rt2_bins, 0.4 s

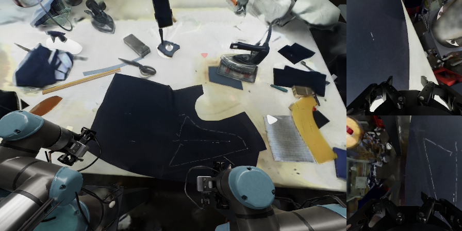R 120 -140 26, 0 0 -100, 100 2 0, 88. L 221 399 27, 0 0 -100, -92 40 0, 88. Camera 120 5 650, 41 5 -91, 6 -100 -3

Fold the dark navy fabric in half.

0 128 128 128 128 128 128 0 128 128 128 128 128 128 0
